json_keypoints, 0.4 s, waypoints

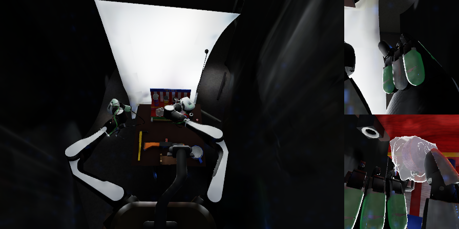R 580 -82 118, 67 41 -62, -52 85 0, 19, tips 46 94 67, 47 49 71, 21 76 6, 35 74 -11, 48 72 -25. L 577 274 135, 68 -55 -49, 52 83 -21, 40, tips 31 -103 74, 31 -36 77, 20 -73 13, 36 -71 1, 49 -73 -16. Camera -101 -20 1123, 54 0 -84, 0 -100 1
{"right": {"points": [500.0, -131.1, 192.3, 590.4, -98.9, 117.6, 569.9, -65.5, 117.5], "thumb": [45.8, 93.6, 67.1], "index": [47.2, 49.4, 71.2], "middle": [21.5, 76.0, 5.6], "ring": [34.6, 73.5, -10.5], "little": [48.1, 72.5, -25.0]}, "left": {"points": [495.2, 339.5, 193.3, 592.5, 299.0, 128.5, 561.4, 248.9, 141.2], "thumb": [30.6, -103.1, 74.0], "index": [31.4, -36.5, 76.8], "middle": [19.9, -73.0, 13.4], "ring": [35.8, -71.5, 1.3], "little": [48.9, -72.9, -15.8]}}

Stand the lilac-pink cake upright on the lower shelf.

{"right": {"points": [499.3, -122.9, 189.8, 584.7, -83.0, 114.8, 574.3, -65.9, 114.8]}, "left": {"points": [495.8, 340.1, 193.9, 594.2, 301.8, 128.0, 559.6, 246.7, 141.9], "thumb": [30.6, -103.0, 74.0], "index": [31.4, -37.1, 76.7]}}
